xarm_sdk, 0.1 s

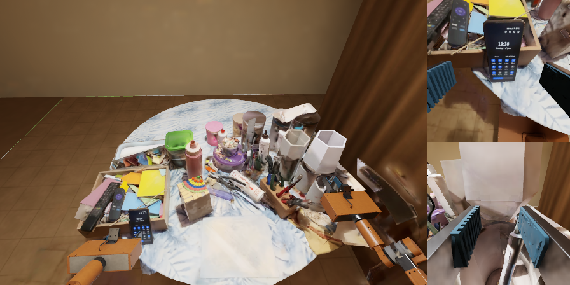R 551 -458 187, 99 10 -7, 10 -99 -3, 37. L 340 301 170, 71 4 -70, 5 -100 0, 88. Base. Camera 59 0 852, 73 1 -68, 0 -100 -1
right.set_servo_cartesian([550.5, -458.4, 187.1, -155.9, -85.7, -18.3])
right.set_gripper_position(359)
left.set_servo_cartesian([340.0, 301.0, 170.0, 179.9, -45.4, 3.0])
left.set_gripper_position(850)
base.move(0.0, 0.0, 0.0)

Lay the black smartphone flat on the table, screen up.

right.set_servo_cartesian([546.1, -467.1, 195.3, -154.3, -84.6, -21.2])
right.set_gripper_position(363)
left.set_servo_cartesian([340.2, 300.9, 170.1, 179.9, -45.4, 3.0])
